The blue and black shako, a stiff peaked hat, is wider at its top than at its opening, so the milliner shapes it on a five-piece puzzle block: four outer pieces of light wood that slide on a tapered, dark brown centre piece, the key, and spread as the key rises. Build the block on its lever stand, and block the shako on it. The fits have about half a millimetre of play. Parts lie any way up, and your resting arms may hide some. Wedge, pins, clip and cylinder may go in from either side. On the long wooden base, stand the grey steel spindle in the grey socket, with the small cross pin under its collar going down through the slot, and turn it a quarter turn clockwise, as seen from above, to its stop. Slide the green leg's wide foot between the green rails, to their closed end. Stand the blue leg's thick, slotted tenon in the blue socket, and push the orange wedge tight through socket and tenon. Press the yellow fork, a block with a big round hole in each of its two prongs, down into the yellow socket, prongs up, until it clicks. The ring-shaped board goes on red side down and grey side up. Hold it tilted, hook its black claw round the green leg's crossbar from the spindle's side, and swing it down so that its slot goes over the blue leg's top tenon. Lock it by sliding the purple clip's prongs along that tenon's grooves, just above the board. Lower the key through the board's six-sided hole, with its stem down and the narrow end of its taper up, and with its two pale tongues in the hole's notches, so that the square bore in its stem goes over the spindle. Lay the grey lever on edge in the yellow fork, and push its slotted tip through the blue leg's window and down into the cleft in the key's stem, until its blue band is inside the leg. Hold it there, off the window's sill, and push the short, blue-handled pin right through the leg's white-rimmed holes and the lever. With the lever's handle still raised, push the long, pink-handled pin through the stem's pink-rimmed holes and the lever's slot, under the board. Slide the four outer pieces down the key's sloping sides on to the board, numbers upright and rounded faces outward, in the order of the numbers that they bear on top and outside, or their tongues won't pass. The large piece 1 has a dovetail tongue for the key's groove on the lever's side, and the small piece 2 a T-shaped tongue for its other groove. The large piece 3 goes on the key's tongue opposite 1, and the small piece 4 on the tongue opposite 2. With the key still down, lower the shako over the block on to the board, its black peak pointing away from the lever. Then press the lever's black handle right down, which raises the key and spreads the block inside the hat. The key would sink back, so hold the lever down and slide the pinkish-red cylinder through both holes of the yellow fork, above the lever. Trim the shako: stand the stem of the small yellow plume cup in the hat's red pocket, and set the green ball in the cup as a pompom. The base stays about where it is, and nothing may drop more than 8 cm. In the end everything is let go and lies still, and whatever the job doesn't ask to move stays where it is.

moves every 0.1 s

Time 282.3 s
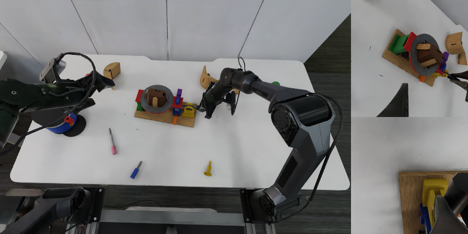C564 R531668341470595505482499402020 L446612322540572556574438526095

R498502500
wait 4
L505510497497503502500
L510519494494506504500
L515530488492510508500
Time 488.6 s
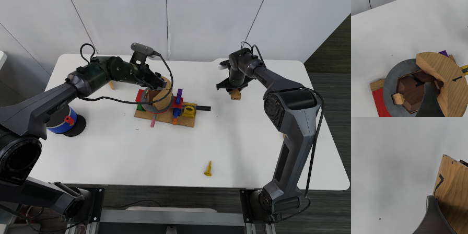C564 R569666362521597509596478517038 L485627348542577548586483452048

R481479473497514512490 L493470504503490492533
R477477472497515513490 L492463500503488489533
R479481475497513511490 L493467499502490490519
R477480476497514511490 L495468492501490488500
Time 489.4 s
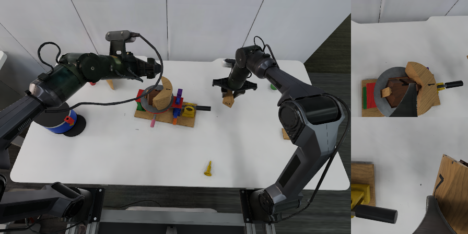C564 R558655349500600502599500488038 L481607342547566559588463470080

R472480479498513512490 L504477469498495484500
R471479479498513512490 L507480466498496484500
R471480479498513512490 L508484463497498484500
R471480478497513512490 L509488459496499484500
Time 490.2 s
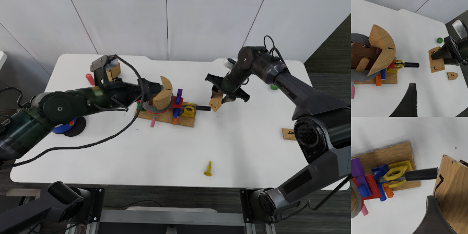C564 R542644337479598503588521457038 L484601316564553555573435477080

R465476480497517514490 L510508471498504492500
R462475481497519516490 L510510478498504494500
R460473482498520517490 L510510485499503496500
R461474484498521517490 L508505494
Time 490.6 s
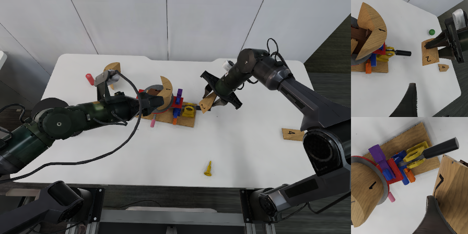C564 R532638332466594507573531439038 L486604309569551550568430477080

R462474485497521517490 L505501498
R463473487496521517490 L503499500
R464473487496521517490 L502498501
R465473488496521517490 L502499501
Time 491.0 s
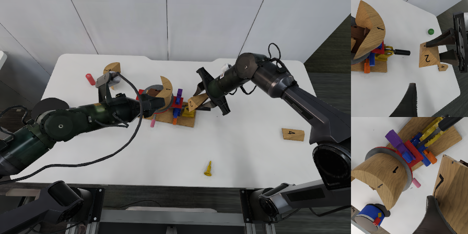C564 R522631328455588513551538423038 L487605308570551551568430477080

R465473489495520517490 L502499501
R467473489495520518490
R469474489495519518490
R477479492496513513490
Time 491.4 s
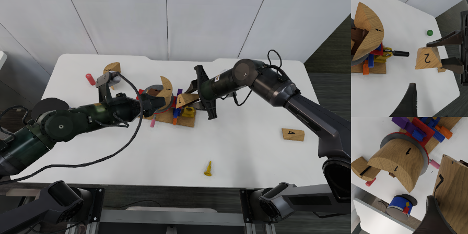C564 R513625326445581520526539412038 L487604309570550551567430476080

R481480493496511512490
R483481492496509511490
R483481492496509511490
R486484493497506509490
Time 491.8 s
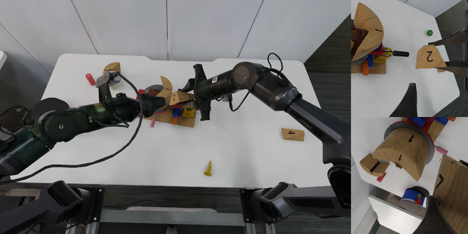C564 R508622324441577523513537408038 L487604309570550551567430476080

R489486493497505508490
R490487493498504507490
R490486492498504507490
R490486492498504507490
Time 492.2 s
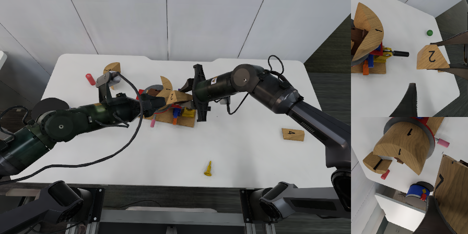C564 R507620323438575525506536407038 L487604309570550551567430476080

R490486492497504507490
R491487492496504507490
R492489493497503506490
R494490495499501505490
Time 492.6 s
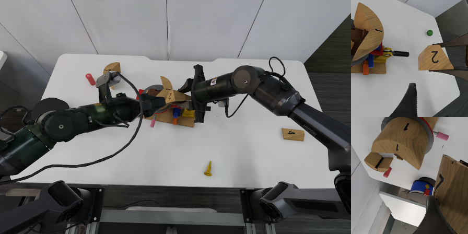C564 R505618322437573525501532405038 L487604309570550551567430476080

R495491496500500504490
R495492496500500503490
R496492497
R496492497
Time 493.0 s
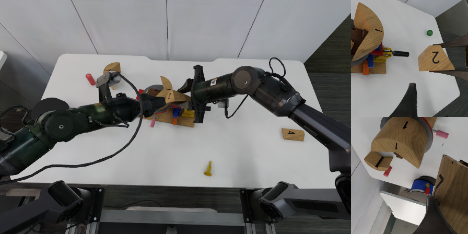C564 R505618321436573525500532405038 L487604309570550551567430476080

R496493498
R497495498
R498496499
R499497500
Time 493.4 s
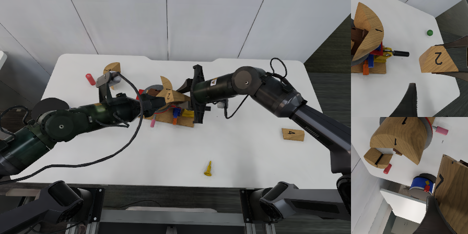C564 R504617321435572525500532405038 L487604309570550551567430476080

R500498501
R500498501
hold
hold
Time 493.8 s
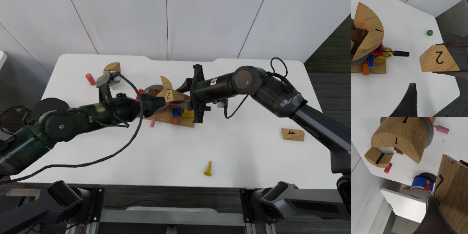C564 R504616321435571525500533405038 L487604309570550551567430476080

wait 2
L506505504
L512510508
L514512510500500499500
L514510510
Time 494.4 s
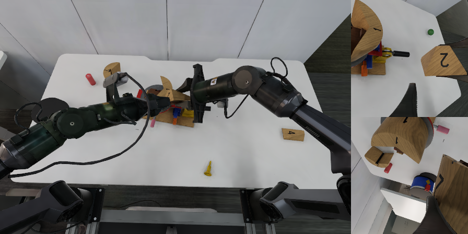C564 R504616321435571525500533405038 L491608311570550551567430476080

L512507509
L510505508
L509504507
L509502507
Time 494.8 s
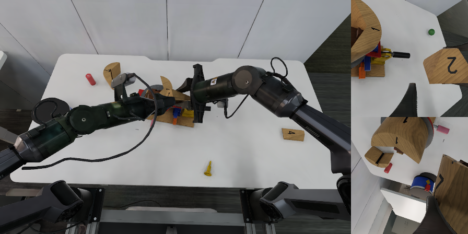C564 R504616321435571525500533405038 L494611313570550550567430477080

L507500505
L506498505
L506497506
L507497506
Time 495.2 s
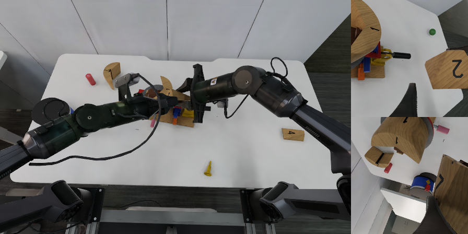C564 R504616321435571525500533405038 L496613314570551550567430477080

L508497506
L508497506
L505496504
L503495503
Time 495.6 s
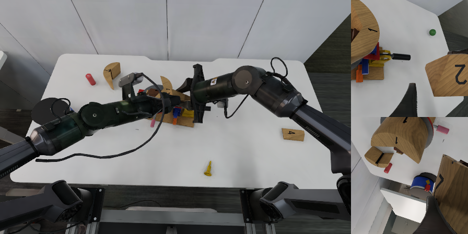C564 R504616321435571525500533405038 L497613316570551550567430477080

L502494502502501498460
L502494502502501498460
L501495502501500499460
L500497501500500500460
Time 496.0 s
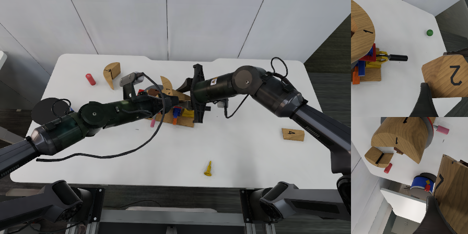C564 R504616321435572525500533405038 L498613316571549550566429475055

L499497501500500499460
L499498501500500499460
hold
hold
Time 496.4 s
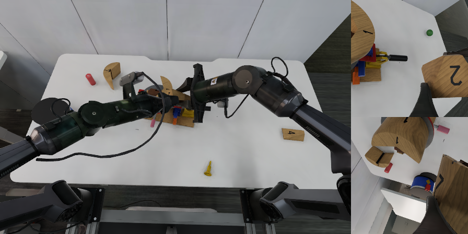C564 R504616321435571525499533405038 L498612316571549550566429475055

hold
hold
R500501500500500500514
R500501500500500500514
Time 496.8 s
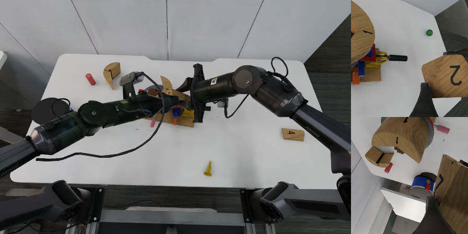C564 R504616321435571525499533405044 L498612316572549550566429475055

R500501500500500500512
hold
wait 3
R507494498
R514487496
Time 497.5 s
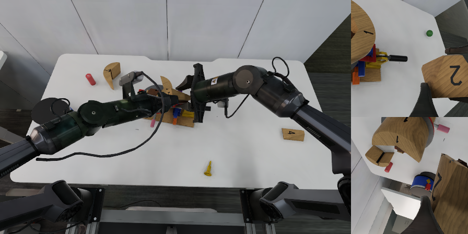C564 R505615321434571525499533406050 L498612316571549550566429476055

R518483493
R519482492
R516485494
R512488495
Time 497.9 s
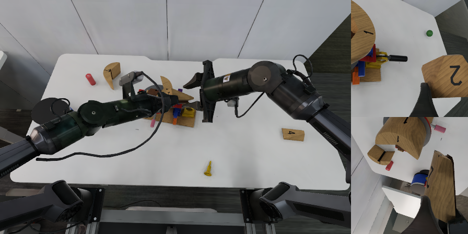C564 R510610318434571525499532405050 L498612316571549550566429476055

R508493497
R504496499
R503498500
R502498501
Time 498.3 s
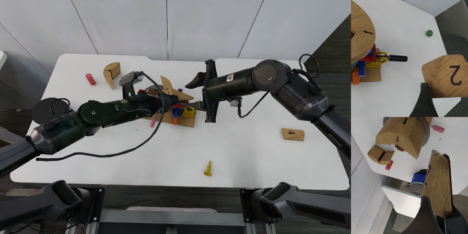C564 R511609318434571525499532405050 L498612316571549550566429476055

R502498501
R502498501
R501500500
R501500500
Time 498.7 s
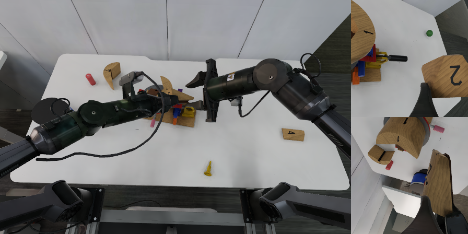C564 R511608318434571525499532405050 L498612316572549550566429476055

hold
R510501505504499497500
R520502511508499495500
R531503515512498491500
R538505516514497489500
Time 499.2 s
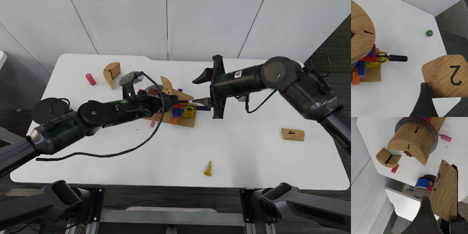C564 R518607322437572531501541409050 L498612316572549550566429476055

R534507512512496489500
R535508509512496488500
R537508506512496487500
R536507504511496487500
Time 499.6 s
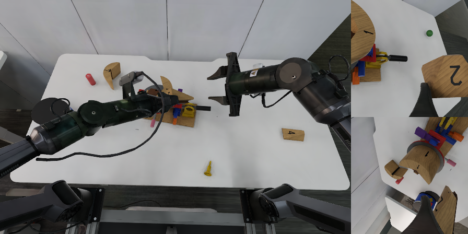C564 R530608325445574539510553416050 L498612316572549550566429476055

R532506502510496488500
R524506500507496490500 L505496499500503502490
R518506499505497492500 L511492498500507503490
R510506499502498495500 L514484496500511505490
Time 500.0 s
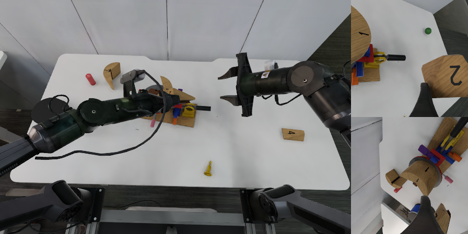C564 R537609326450575544518558421050 L500610315573550547566430471055

R505505499501499497500 L515481495499513508490
R502505499 L508485498497511513490
R501505499 L499490503497508517490
R501505499 L487497511497502520490
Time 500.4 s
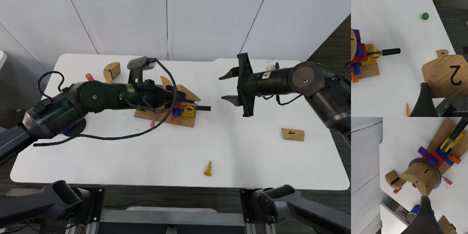C564 R538609326451575544518559421050 L503604314572558537569438463055

R501504499 L479502518497498522490
R500503499 L472505524498493523490
L469507528499490523490
L467509532500487521490
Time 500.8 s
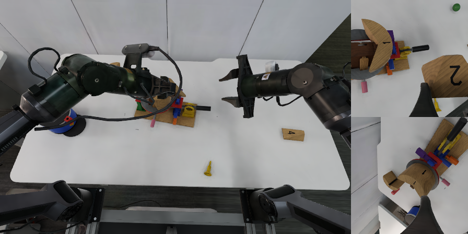C564 R538610325452576544520558421050 L493603321551576540585460467055

L466510534501486520490
L477508525500489513490
L478509526501489513490
L477509529502488513490
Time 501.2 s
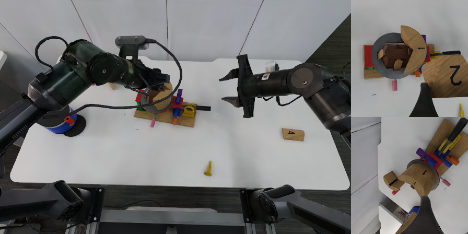C564 R538610326452576544519558421050 L485606329532583546594476478055

L482508525502491511490
L483514527502491511490
L484521529502492513490
L486522529502492512490
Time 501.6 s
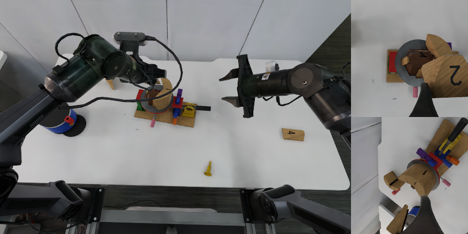C564 R538610326452576544519558421050 L479610337516585550598490485055

L492528527501495511490
L498530523500497509490
L502529520500499507490
L503520516501499504490
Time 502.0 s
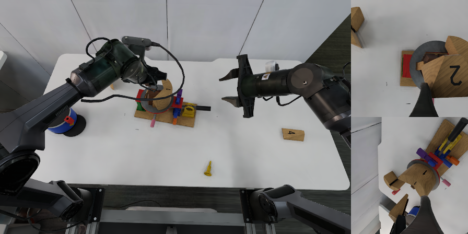C564 R538610326452576544519558421050 L477619342505587549599501488055

L506516512501500502490
L507516509
L507516508501501500490
L506516507500501500490
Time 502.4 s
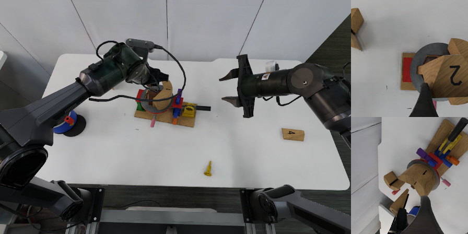C564 R538610326452576544519558421050 L478623345504587549599503488055

L506515506
L505514505500501501490
L506513505
L506513504
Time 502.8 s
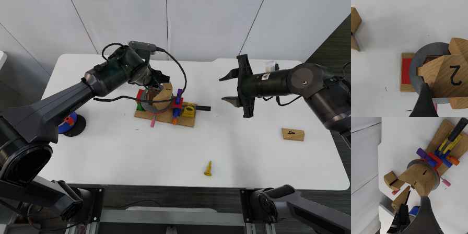C564 R538610326452576544519558421050 L478626345503587549599504487055

L508513504500501500490
L508510503
L507508502
L506506501
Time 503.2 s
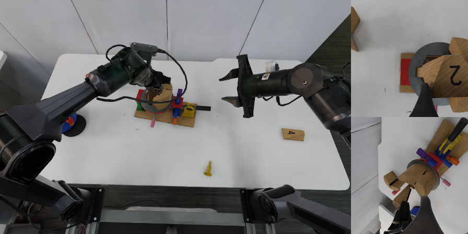C564 R538610326452576544519558421050 L479628346503587549599504487055

L505505501
L505505501
L505505501
L504504501
L502503501
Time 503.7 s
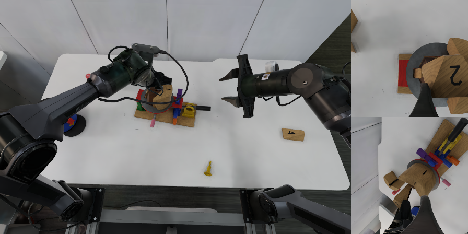C564 R538610326452576544519558421050 L480629346504587549599504486055

hold
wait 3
L501501500500501500490
L503502500500502500490
L504502499501503500490
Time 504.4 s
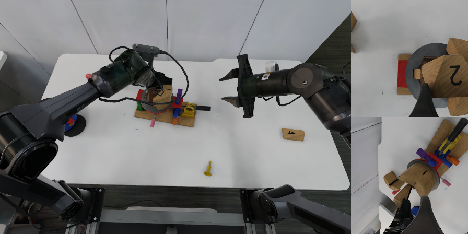C564 R538610326452576544519558421050 L481629346504587549599503486055

L505502499501504500490
L506502499501504500490
L505501499501504500490
L505501499501504500490
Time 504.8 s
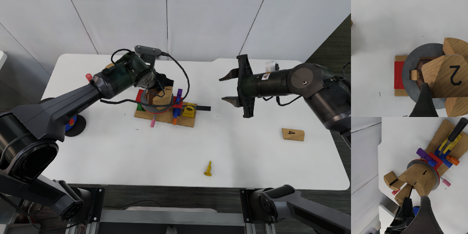C564 R538610326452576544519558421050 L482630346506587550599503483055

L505502499501504500490
L504503500501503500490
L503505502
L502505502
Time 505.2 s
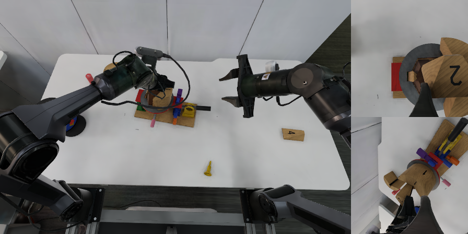C564 R538610326452576544519558421050 L483632346507586550598503481055

L501505502
L500504502
L499502502
L499501502
